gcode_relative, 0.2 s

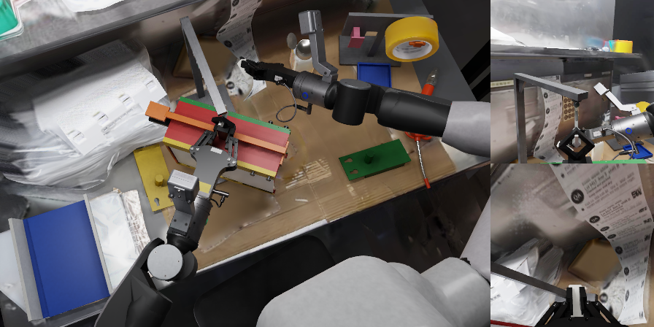R 559 -171 132, 80 42 -42, 5 -75 -66, 8. L 419 -41 231, 66 -75 -5, -75 -66 5, 22. Camera 135 75 1077, 24 -13 -96, -49 -87 0

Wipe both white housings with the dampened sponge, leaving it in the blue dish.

T1 G91 G1 X-1.6 Y21.2 Z-5.2 A6.5 B3.0 C2.9 S0.0
T2 G91 G1 X0.0 Y0.0 Z0.0 A0.0 B0.0 C0.0 S0.0
